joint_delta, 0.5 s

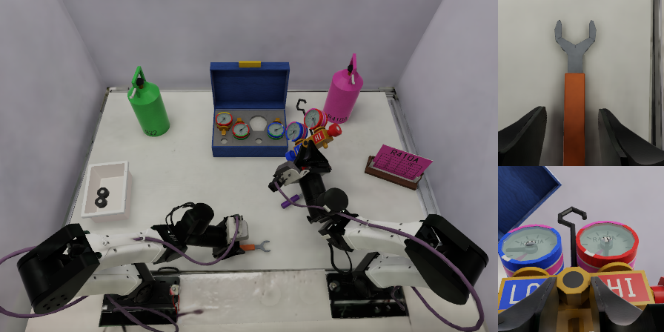R joints 45 72 18 70 29 -61, 313 -146 240, 94 25 23, -2 -63 77, 22. L joints -55 69 15 18 28 18, 113 32 40, 5 -86 -50, -100 -6 1, 35. Camera -173 20 939, 52 -1 -85, -2 -100 0

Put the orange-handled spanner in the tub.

R500500500500500500478 L481577483611478484499
